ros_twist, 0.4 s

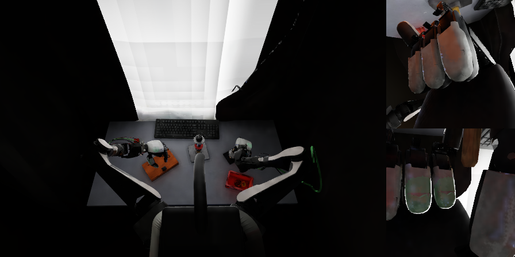R 393 -226 65, 33 57 -75, -85 53 2, 37, tips 37 101 77, 40 41 85, 18 74 8, 34 71 -5, 48 69 -18. L 296 214 95, -61 -46 -65, 60 -80 0, 40, tips 29 -102 90, 32 -39 97, 16 -73 20, 28 -76 2, 48 -71 -4. Camera -169 15 1170, 55 1 -83, 2 -100 0

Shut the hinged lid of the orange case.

right_twist: {linear: {x: -0.002, y: -0.003, z: 0.107}, angular: {x: -0.02, y: 0.00, z: 0.00}}
right_gripper: {position: 0.045}
right_thumb: {thumb_x: 0.000, thumb_y: 0.000, thumb_z: 0.000}
right_index: {index_x: 0.000, index_y: 0.000, index_z: 0.000}
right_middle: {middle_x: 0.000, middle_y: 0.000, middle_z: 0.000}
right_ring: {ring_x: 0.000, ring_y: 0.000, ring_z: 0.000}
right_little: {little_x: 0.000, little_y: 0.000, little_z: 0.000}
left_twist: {linear: {x: 0.000, y: 0.000, z: 0.000}, angular: {x: 0.00, y: 0.00, z: 0.00}}
left_gripper: {position: 0.046}
left_thumb: {thumb_x: 0.000, thumb_y: 0.000, thumb_z: 0.000}
left_index: {index_x: 0.000, index_y: 0.000, index_z: 0.000}
left_middle: {middle_x: 0.000, middle_y: 0.000, middle_z: 0.000}
left_ring: {ring_x: 0.000, ring_y: 0.000, ring_z: 0.000}
left_little: {little_x: 0.000, little_y: 0.000, little_z: 0.000}
